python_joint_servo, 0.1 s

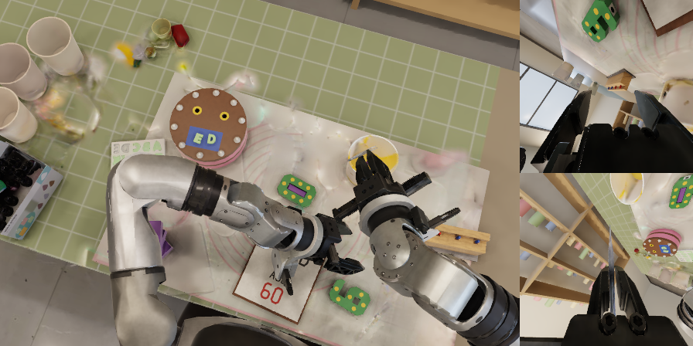R joints -111 -74 49 -23 -61 -73 31, 301 -63 278, 76 34 -56, -64 56 -53, 8. L joints -98 45 -92 -23 53 -17 -18, 210 -100 107, 13 -76 -63, 79 46 -40, 61. Camera 78 9 924, 24 8 -97, 31 -95 0
right.servo_j([-1.936, -1.287, 0.854, -0.400, -1.057, -1.266, 0.540])
right.gripper.move(0.008)
left.servo_j([-1.702, 0.778, -1.599, -0.401, 0.933, -0.290, -0.315])
left.gripper.move(0.061)

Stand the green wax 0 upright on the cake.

right.gripper.move(0.000)
left.servo_j([-1.606, 0.856, -1.518, -0.454, 0.712, -0.098, -0.448])
left.gripper.move(0.062)
